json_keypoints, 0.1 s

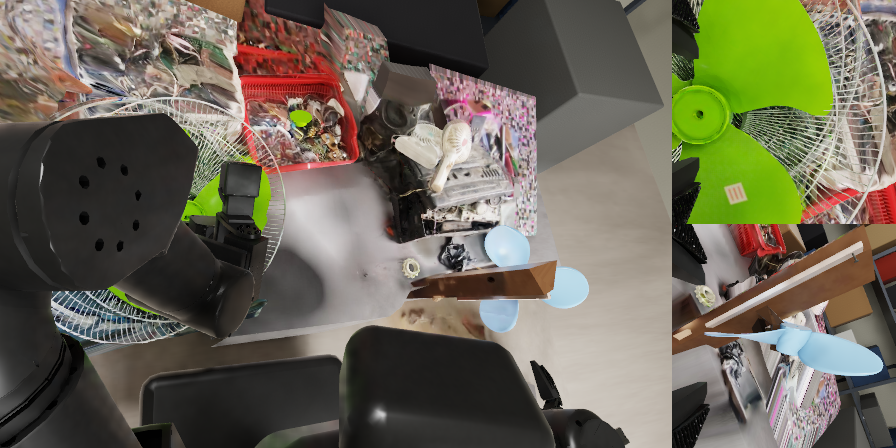R 78 -524 175, 98 2 -22, -5 -94 -32, 82. L 402 175 220, 59 23 -77, 5 -97 -25, 82. Camera 146 196 923, 29 -36 -88, -11 -93 35
{"right": {"points": [-39.0, -526.8, 201.4, 80.8, -476.1, 191.6, 75.3, -572.8, 158.4]}, "left": {"points": [330.9, 147.3, 312.6, 404.6, 125.0, 207.3, 399.8, 224.1, 232.7]}}

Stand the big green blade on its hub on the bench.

{"right": {"points": [-39.0, -526.8, 201.1, 80.8, -476.1, 191.3, 75.3, -572.9, 158.3]}, "left": {"points": [330.9, 151.1, 311.3, 404.8, 132.6, 205.6, 398.5, 230.4, 232.9]}}
